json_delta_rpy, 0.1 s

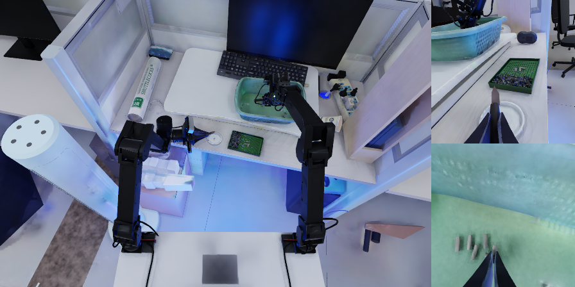R 593 -230 33, 57 6 -82, 10 -99 0, 4. L 435 56 -8, 14 -99 -9, -99 -13 -7, 11. Camera -134 29 873, 51 -2 -86, 0 -100 2

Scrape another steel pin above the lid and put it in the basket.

{"right": {"position": {"x": 0.2, "y": -1.8, "z": -1.8}, "rotation": {"roll": 0.0, "pitch": 0.2, "yaw": -0.1}, "grip": 0.00}, "left": {"grip": 0.00}}
